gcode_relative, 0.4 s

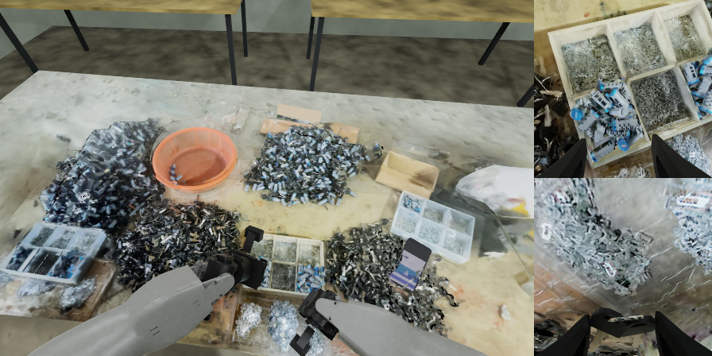R 345 -90 37, 16 -15 -98, 67 74 -1, 50. L 452 92 129, 43 -31 -84, -43 -90 12, 50. Base. Camera 160 61 839, 65 0 -76, 0 -100 0

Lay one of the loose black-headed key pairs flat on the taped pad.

T1 G91 G1 X6.1 Y-2.1 Z10.9 A-0.2 B-0.6 C0.0 S41.8
T2 G91 G1 X0.0 Y0.0 Z0.0 A0.0 B0.0 C0.0 S50.4
M100 (base) 0.3 0.0 0.0
